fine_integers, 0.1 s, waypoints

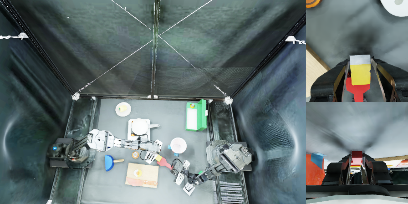R -79 -134 12, 37 64 -67, -86 52 1, 22. L -4 -21 22, 0 0 -100, 86 -52 0, 35. Camera -206 16 1263, 43 -2 -90, 2 -100 3
-7899,-13419,1219,-11615,20693,5284,2180,-374,-2091,2203,-27336,-15418,12,3544

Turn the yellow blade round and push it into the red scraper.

-7941,-13419,1224,-11659,20652,5324,0,-672,-1988,2037,-27329,-15276,-18,0
